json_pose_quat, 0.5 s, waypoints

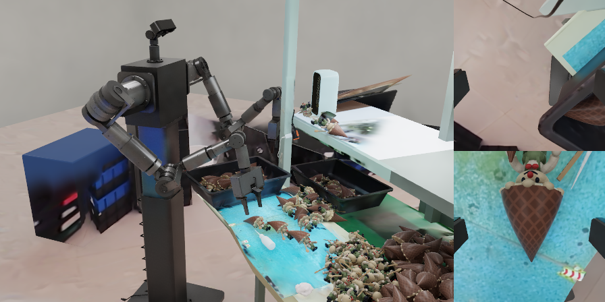R 500 -145 80, 25 -9 -96, -36 -93 0, 80. L 448 417 146, -2 0 -100, -1 -100 0, 80. Camera 938 -1679 910, -32 88 -34, 94 34 0
{"right": {"position": [0.500, -0.145, 0.080], "rotation": [0.023, 0.974, -0.182, 0.135], "gripper": 0.080}, "left": {"position": [0.448, 0.417, 0.146], "rotation": [0.002, 1.000, -0.005, -0.009], "gripper": 0.080}}

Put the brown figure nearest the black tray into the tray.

{"right": {"position": [0.512, -0.152, 0.072], "rotation": [0.023, 0.973, -0.187, 0.133], "gripper": 0.079}}
